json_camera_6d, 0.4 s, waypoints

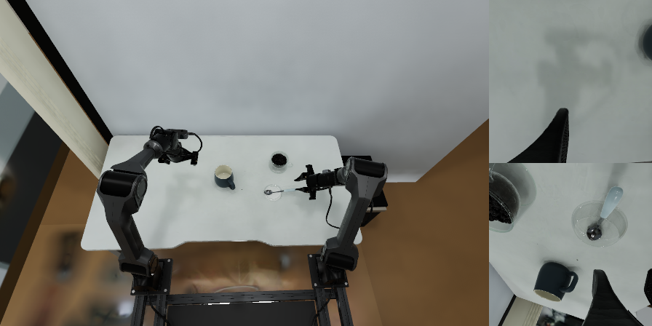R 233 95 1146, -57 22 79, 4 97 -24, 33. L -252 -5 1063, 1 34 94, 100 6 -3, 99. Camera 1154, 1 -54 -84
{"right": {"position": [0.233, 0.095, 1.146], "rotation": [0.818, 0.104, 0.565, 0.042, 0.970, -0.239], "gripper": 0.033}, "left": {"position": [-0.252, -0.005, 1.063], "rotation": [0.064, -0.938, 0.341, 0.998, 0.056, -0.035], "gripper": 0.099}}

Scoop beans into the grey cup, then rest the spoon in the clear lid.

{"right": {"position": [0.235, 0.098, 1.140], "rotation": [0.820, 0.109, 0.562, 0.044, 0.967, -0.252], "gripper": 0.034}, "left": {"position": [-0.252, -0.005, 1.063], "rotation": [0.064, -0.937, 0.343, 0.998, 0.056, -0.034], "gripper": 0.100}}
